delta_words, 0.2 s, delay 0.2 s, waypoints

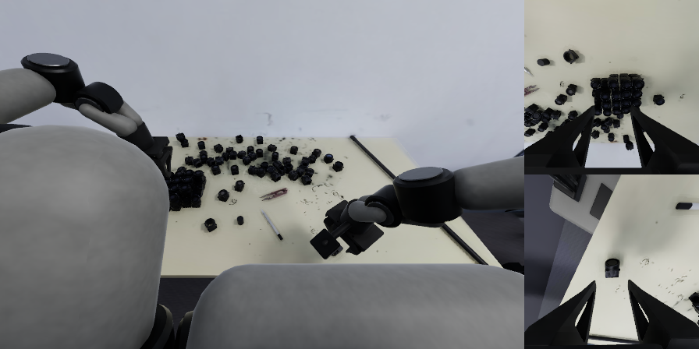R 196 444 200, 0 100 0, -54 0 84, 48. L -271 340 333, 0 100 0, -100 0 0, 54. Base. Camera 510, 0 72 69, 100 0 0

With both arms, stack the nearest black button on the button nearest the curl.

R left 1 away 3 tipaway 1 open 1 L right 0 tipnear 1 ccw 1 open 1 B500500500
